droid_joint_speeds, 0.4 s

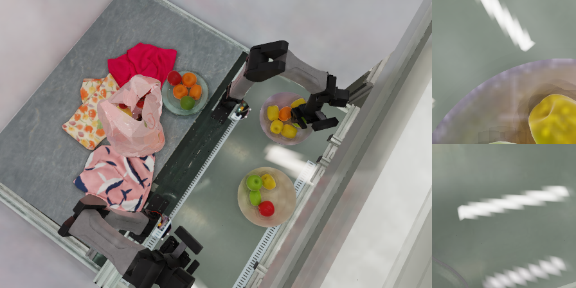R joints 2 63 72 -84 4 -82, 193 -353 202, 25 -5 -97, 96 -10 26, 74. L joints 23 102 72 -56 25 62, 301 392 47, 22 -36 -91, -66 -74 14, 58. Camera 170 -58 1053, -10 16 -98, 84 55 0

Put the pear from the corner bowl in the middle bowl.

[0.00, 0.00, 0.00, 0.00, 0.00, 0.00, 0.00, -0.14, -0.09, 0.54, -0.60, -0.13, -0.32, 0.32]
